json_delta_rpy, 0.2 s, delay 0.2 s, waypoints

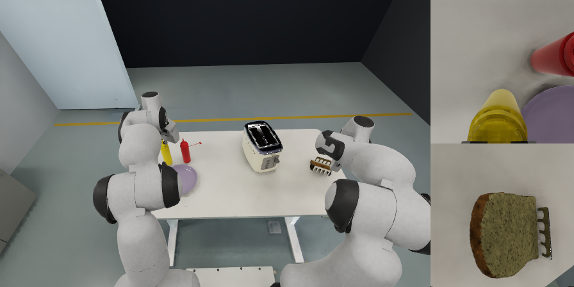R 534 -508 173, 15 -9 -99, 85 -49 17, 78. L 641 351 195, -3 0 -100, -42 -91 1, 14. Camera -83 61 961, 68 2 -74, 0 -100 -2

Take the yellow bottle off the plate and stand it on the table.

{"right": {"position": {"x": 0.1, "y": 0.3, "z": -0.1}, "grip": 0.99}, "left": {"position": {"x": 4.4, "y": 3.4, "z": -17.1}, "rotation": {"roll": -0.4, "pitch": -1.6, "yaw": -1.5}, "grip": 0.00}}
